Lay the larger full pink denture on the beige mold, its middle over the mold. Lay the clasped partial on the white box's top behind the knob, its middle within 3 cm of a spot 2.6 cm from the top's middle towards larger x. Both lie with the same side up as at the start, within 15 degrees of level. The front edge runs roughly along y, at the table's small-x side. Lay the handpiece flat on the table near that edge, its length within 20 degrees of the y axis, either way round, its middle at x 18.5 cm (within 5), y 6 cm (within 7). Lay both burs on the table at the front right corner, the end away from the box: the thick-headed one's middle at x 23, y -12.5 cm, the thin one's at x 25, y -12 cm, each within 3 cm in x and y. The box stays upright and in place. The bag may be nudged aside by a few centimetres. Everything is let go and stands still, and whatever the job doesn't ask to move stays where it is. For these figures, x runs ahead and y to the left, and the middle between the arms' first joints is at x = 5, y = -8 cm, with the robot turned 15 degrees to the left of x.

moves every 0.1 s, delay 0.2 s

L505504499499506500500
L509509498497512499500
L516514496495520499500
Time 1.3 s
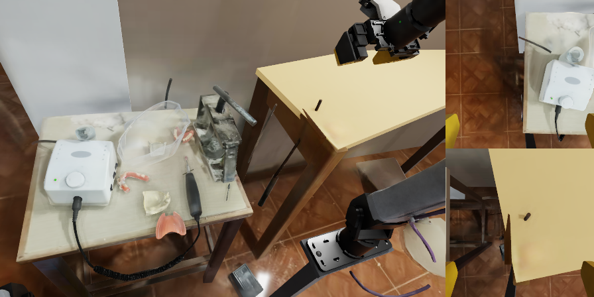C547 R580563377486588545596500530093 L412562321486589544595500530093

L522517496495526498500
L527519494494529497500
L529519492494531497500
L531519491493532497500
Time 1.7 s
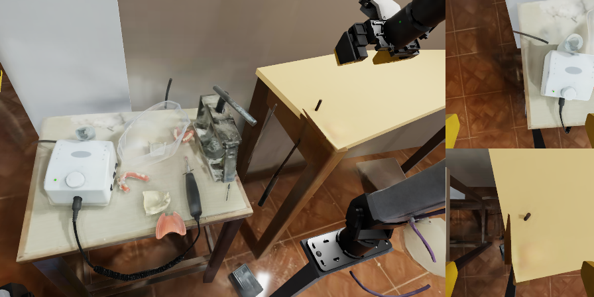C547 R580563377486588545596500530093 L414567321492591541599502514093

L534519491493533497500
L535520490492533497500
L535521489492533497500
L534521488491532498500
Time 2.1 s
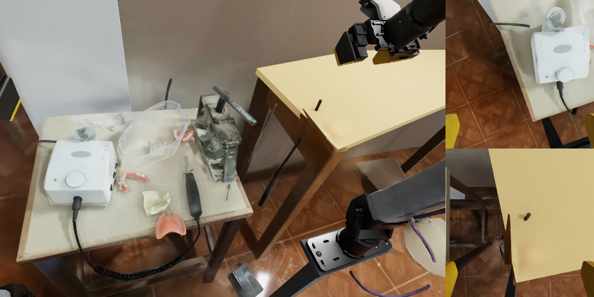C547 R580563377486588545596500530093 L421574319503594534599502483093

L534522487490532498500
L534523487490531499500
L533525486489531500500
L531527485488530502500
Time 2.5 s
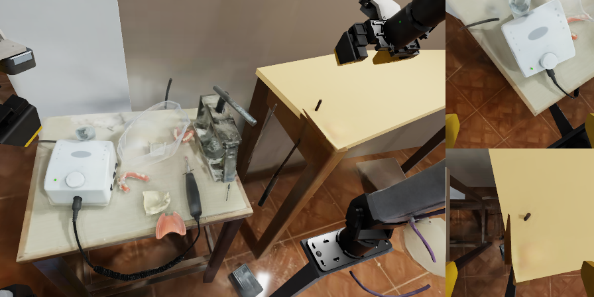C547 R580563377486588545596500530093 L428580318510596526591502459093

L529527485488529504500
L526528485488528506495
L525529487489527507495
L524530488490527508500
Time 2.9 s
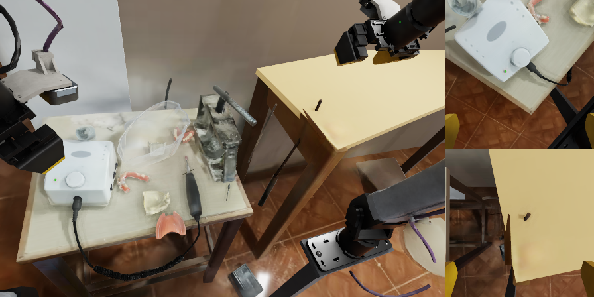C547 R580563377486588545596500530093 L439588315513598513575499434091

L523529490491527509500
L523528491493527509500
L522527492493527509500
L521527492494527509500
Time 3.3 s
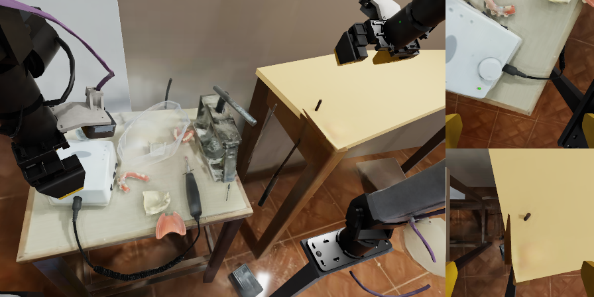C547 R580563377486588545596500530093 L449598312506600501552497414089

L521526493495527509500
L520526493496527509500
L520526493497527509500
L519527494497528508500
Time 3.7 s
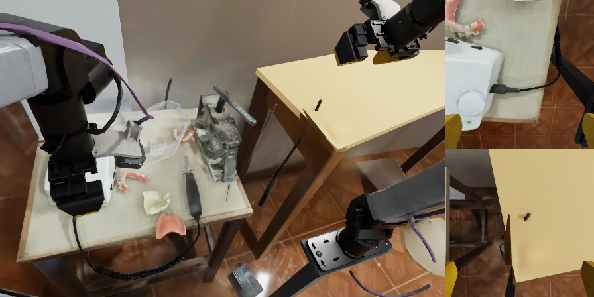C547 R580563377486588545596500530093 L457606311498600497527497404089

L519528495497528508500
L514529498498523507500
L509528500499518505500
L504525501499514504500
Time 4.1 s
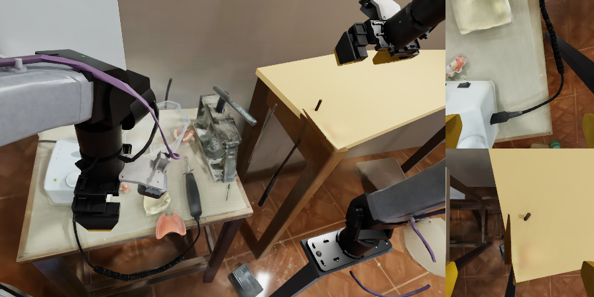C547 R580563377486588545596500530093 L464615310492600497502497400089

L503521501499512504500
L503516500499510503500
L501514498498508503500
L498512497497505503500
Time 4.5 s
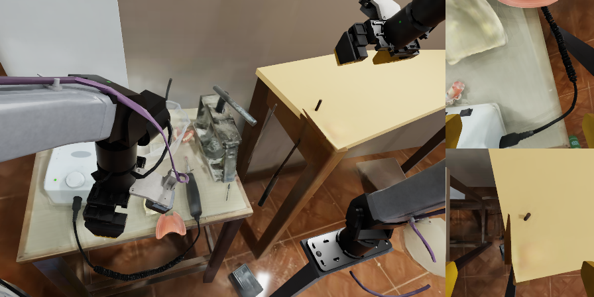C547 R580563377486588545596500530093 L465620311490599499494498400089

L497512497497504503500
L497513496497504503500
L496512495496504503500
L496511495496504503500
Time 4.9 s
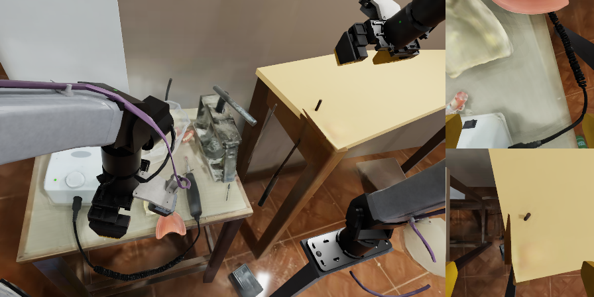C547 R580563377486588545596500530093 L466624312490599500493499400089

L496508495496503503500
L496506493496503502500
L495504493496503502500
L495503492496503503500
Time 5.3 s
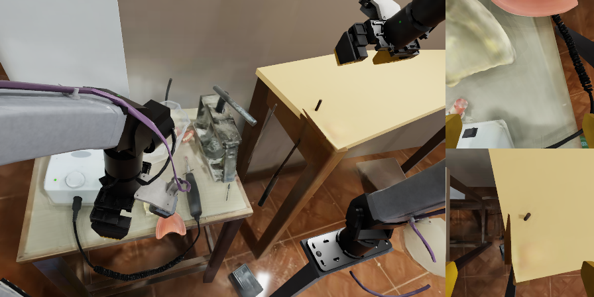C547 R580563377486588545596500530093 L466625313490599500492499400089

L495503492496503503500
L495503492496502503500
L495503492496502503500
L495503491496502503500
L495503491496502503500
L495503491496502503500
L495503491496502503500
L495502492496502503500
L496502492496502502500
L496501493496502502500
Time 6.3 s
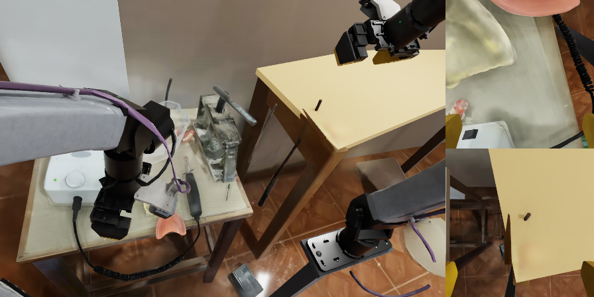C547 R580563377486588545596500530093 L466626313489599500491499400089

L496501493496502502500
L496502493496502502500
L496501493496502502500
L496501493496502502500
L496501493496502502500
L496502493496502502500
L496502493496502502500
L496501493496501502500
L496501493496501502500
L496501493496501502500
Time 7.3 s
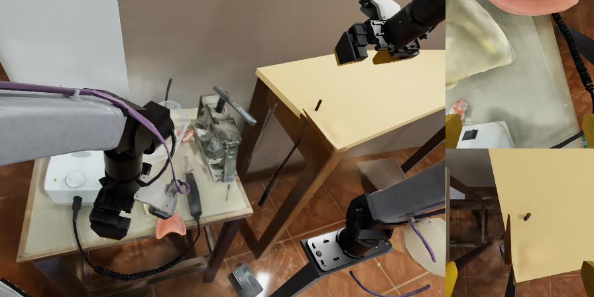C547 R580563377486588545596500530093 L466626313489599500490499400089

L496501493496501502500
L494504502496501502500
L492507512496501502500
L491508522497501502500
L492504532
L495503533503501499500
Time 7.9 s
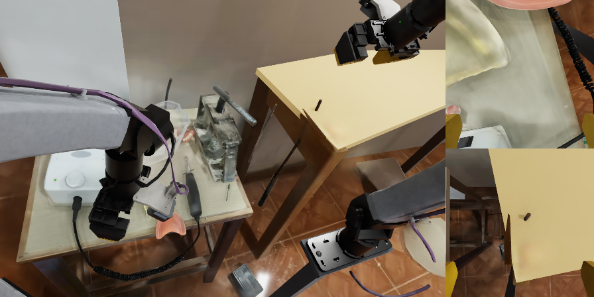C547 R580563377486588545596500530093 L463629315486599494490493401089

L497505529504502499500
L499508520503502499500
L500509515503501499500
L501507512
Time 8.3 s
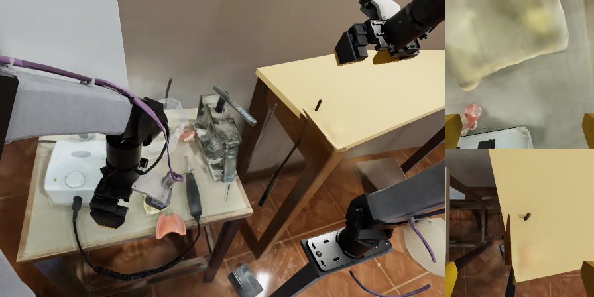C547 R580563377486588545596500530093 L462631320487599495489493401089

L501507511
L510506508
L517505506
L517505505
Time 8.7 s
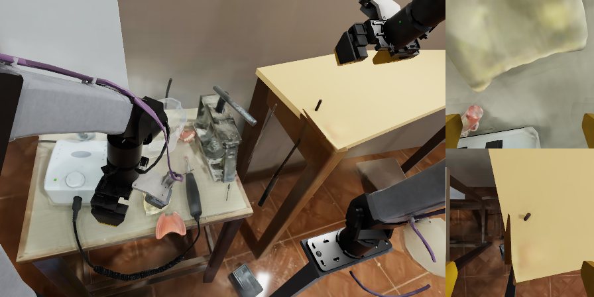C547 R580563377486588545596500530093 L462631321486599496489495401089

L521505504
L522505502
L523502502500498497500
L521498503501497497500
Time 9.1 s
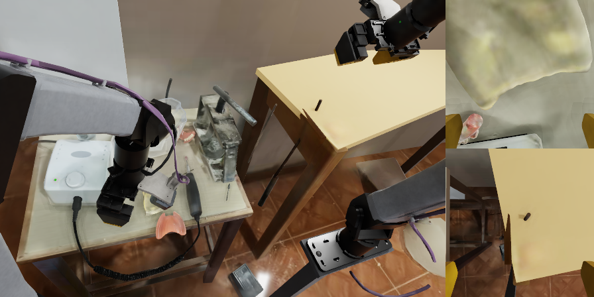C547 R580563377486588545596500530093 L466633321484599496487494401089

L520496504502497496500
L518497502501497497500
L517497501500497497500
L518497501500497497500
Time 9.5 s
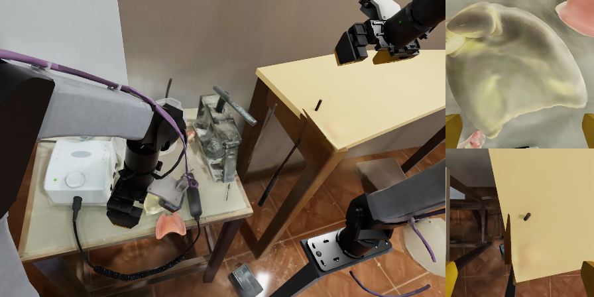C547 R580563377486588545596500530093 L469633321484599498487495401089

L516497500500497497500
L513498499499497497500
L510498500499497497500
L508498500499497497500
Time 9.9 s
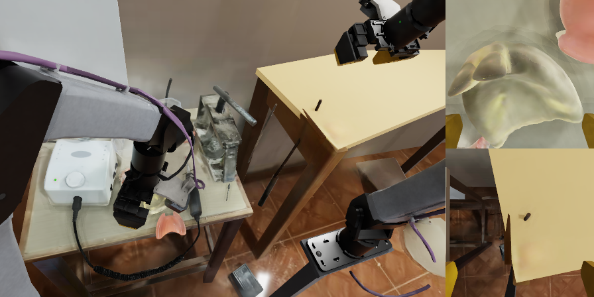C547 R580563377486588545596500530093 L472633321484599498487496401089

L508497500499498497500
L509497500499498497500
L509497500499498497500
L508497500499498497500
L508497500499498497500
L509497500499498497500
L509497500499498497500
L508497500499498497500
L508497500499498497500
L509497500499498497500
L508497500499498497500
L508497500499498497500
L508497500499498497500
L508497500499498497500
L509497500499498497500
L508498500499498497500
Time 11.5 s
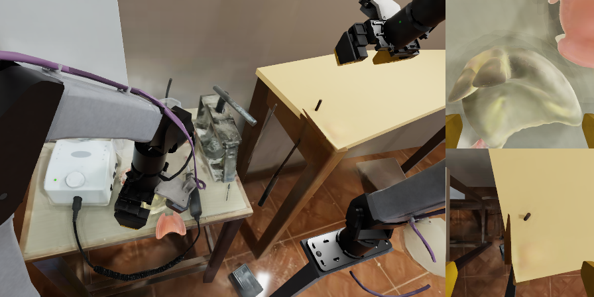C547 R580563377486588545596500530093 L472633322484599498487496401089

L505499498
L503500497
L502500497
L502500497
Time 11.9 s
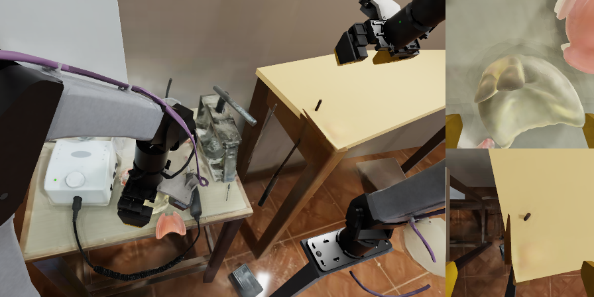C547 R580563377486588545596500530093 L473632322486599499488497401089

L502500497
L502500497
L498493498498498500500
L493486498498497501500
L485484500498497503500
L477485501498496503500
L471488502498496504500
